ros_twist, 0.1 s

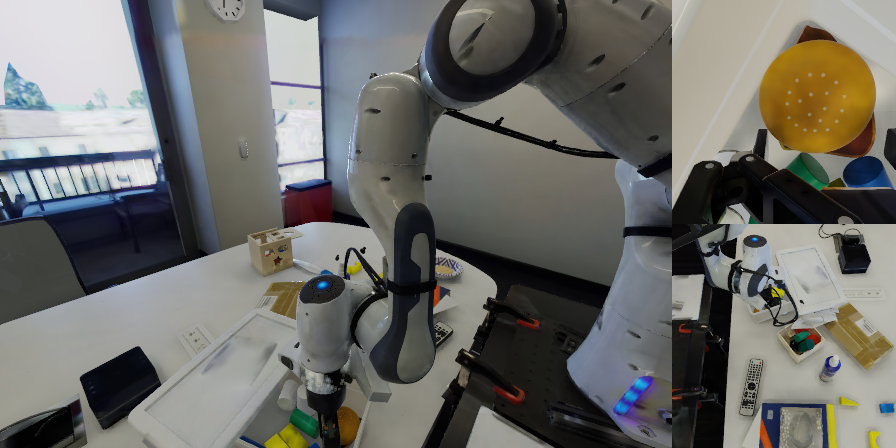R 395 274 12, 1 1 -100, -77 64 0, 84. Camera 148 523 591, 60 -71 -36, -77 -64 -2

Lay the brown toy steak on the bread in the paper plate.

twist: {linear: {x: 0.000, y: 0.000, z: 0.004}, angular: {x: 0.01, y: -0.02, z: 0.03}}
gripper: {position: 0.080}
